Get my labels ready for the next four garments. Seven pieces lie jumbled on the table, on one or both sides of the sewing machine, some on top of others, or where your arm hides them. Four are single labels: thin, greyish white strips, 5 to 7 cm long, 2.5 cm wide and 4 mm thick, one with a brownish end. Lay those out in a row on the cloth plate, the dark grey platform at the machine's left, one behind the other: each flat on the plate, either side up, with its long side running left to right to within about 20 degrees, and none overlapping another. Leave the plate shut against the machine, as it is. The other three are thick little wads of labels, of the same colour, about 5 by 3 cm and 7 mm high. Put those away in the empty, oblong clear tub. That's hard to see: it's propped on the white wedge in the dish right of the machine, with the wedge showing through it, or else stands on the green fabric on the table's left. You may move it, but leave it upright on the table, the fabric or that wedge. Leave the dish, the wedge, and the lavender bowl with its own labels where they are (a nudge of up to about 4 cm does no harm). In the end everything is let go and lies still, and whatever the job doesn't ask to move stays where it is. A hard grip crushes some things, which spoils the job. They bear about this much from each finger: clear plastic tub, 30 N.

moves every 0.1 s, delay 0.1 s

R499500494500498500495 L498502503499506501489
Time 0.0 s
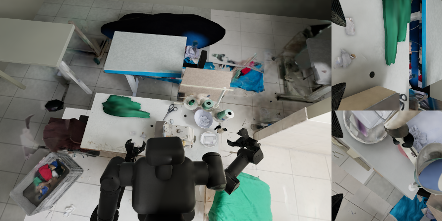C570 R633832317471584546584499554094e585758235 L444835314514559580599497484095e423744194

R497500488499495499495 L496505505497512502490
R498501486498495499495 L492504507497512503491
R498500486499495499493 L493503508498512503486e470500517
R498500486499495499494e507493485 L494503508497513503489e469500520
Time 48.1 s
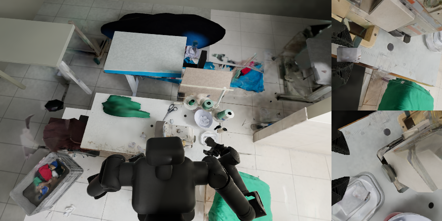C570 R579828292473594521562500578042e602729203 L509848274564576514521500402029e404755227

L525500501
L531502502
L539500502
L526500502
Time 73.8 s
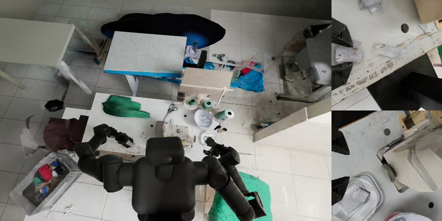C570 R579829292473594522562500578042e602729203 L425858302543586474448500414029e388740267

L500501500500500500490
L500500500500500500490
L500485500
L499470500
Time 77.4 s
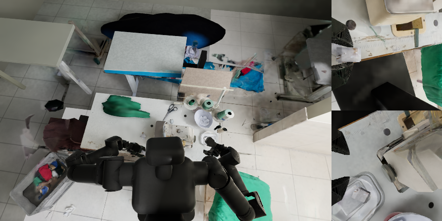C570 R579829292473594522562500578042e602729203 L460848282552584484470500405029e379733251

L526498488500497498490
L526499492500497498490e508512491
L532500495500495498490e512517490
L541499493500494497490
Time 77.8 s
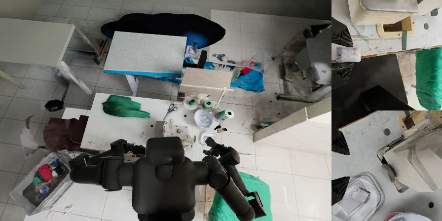C570 R579829292473594522562500578042e602729203 L469848279554583486475500403029e381737249

L527499496500496498490
L527499497500497498490
L532501499500495499490
L541499497500495497490
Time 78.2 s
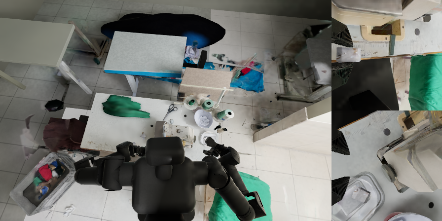C570 R579829292473594522562500578042e602729203 L481848278556582490482501402029e386743247

L527499497500497498490
L526500498500497499490
L533501500500495498490
L541500497500495497490
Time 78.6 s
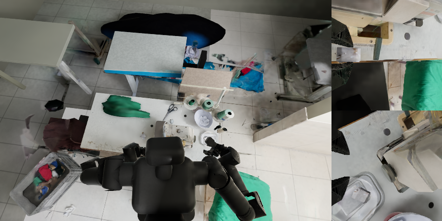C570 R579829292473594522562500578042e602729203 L493849278558581494488501401029e393749245

L525501497500497499490
L526500497500497498490
L532501500500495499490
L540500497500495498490
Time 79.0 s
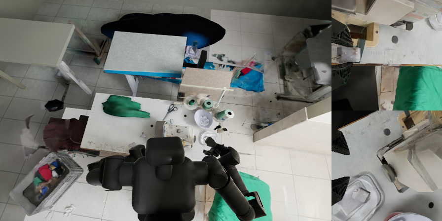C570 R579829292473594522562500578042e602729203 L505849278560580497494501400029e400755244

L527499498500497498490
L525501497500496499490
L531502500500495499490
L540499496500495497490
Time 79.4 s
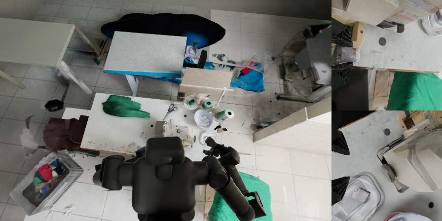C570 R579829292473594522562500578042e602729203 L520849277562579501502501400029e411761242

L525501499500496499490e521508492
L525501497499497499490
L532501499500495499490
L539500499501494498490
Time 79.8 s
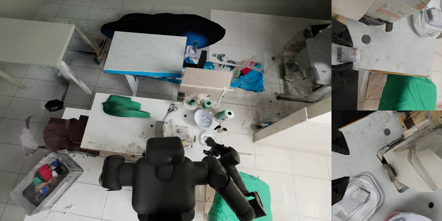C570 R579829292473594522562500578042e602729203 L531850278563578506508501400029e421764239

L526500496500497498490
L524501497499497499490
L531502500500495499490
L540499498500495498490
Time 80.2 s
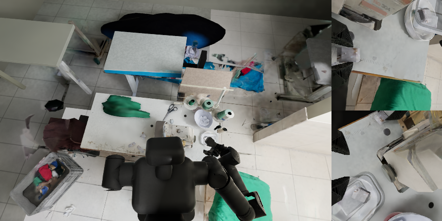C570 R579829292473594522562500578042e602729203 L541851277563577509514500401029e430766238

L525500497500497499490
L517511499500498499490
L514521500500498499490
L511517500e511501510
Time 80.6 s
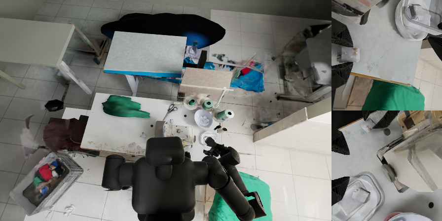C570 R579829292473594522562500578042e602729203 L551853276565575512518500402029e439767237

L504509502e504501512
L501505504
L500506502
L501506502
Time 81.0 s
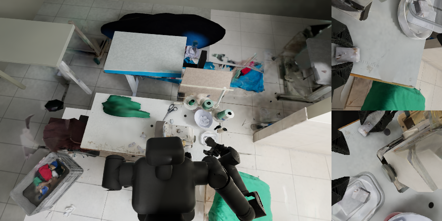C570 R579829292473594522562500578042e602729203 L553858276565575512519499402029e442767240

L502504502
L500503502
L499502501501499501516e498500509
L499502501501499501516e498500508
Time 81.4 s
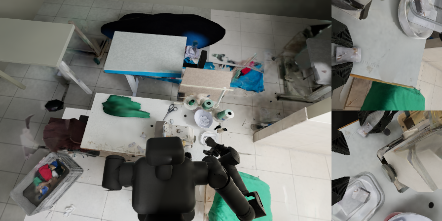C570 R579829292473594522562500578042e602729203 L554859276565575512520499402030e442767241

L499501502501501501513
L500500502501501500506
hold
hold
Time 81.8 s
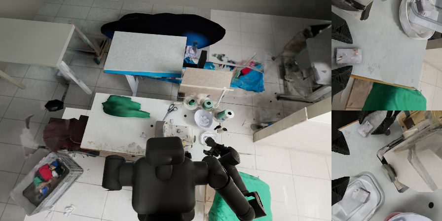C570 R579829292473594522562500578042e602729203 L553859276565575513519500402043e442767242

hold
hold
L500486500
L500472500
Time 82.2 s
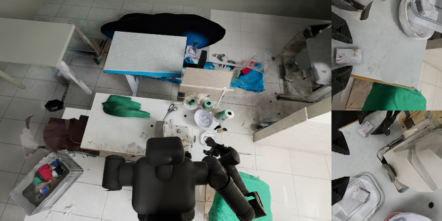C570 R579829292473594522562500578042e602729203 L553859277564576513519500402043e441767243

L503477499
L503492498
L500501498
L500500498
